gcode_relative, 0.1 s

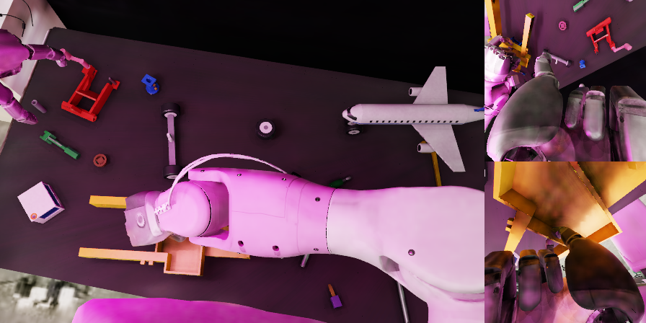R 276 172 79, 7 3 -100, 1 -100 -2, 2, tips -40 -91 192, -40 -99 191, -26 -78 97, -6 -81 91, 13 -87 80. L 458 385 256, 0 0 -100, 100 -9 0, 95, tips -62 46 194, -68 159 192, -28 80 95, -9 83 91, 11 89 80. Camera 220 2 802, 30 5 -95, 16 -99 0

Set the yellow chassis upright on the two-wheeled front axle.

T1 G91 G1 X4.2 Y-1.6 Z4.3 A2.1 B2.8 C-3.1 S0.0
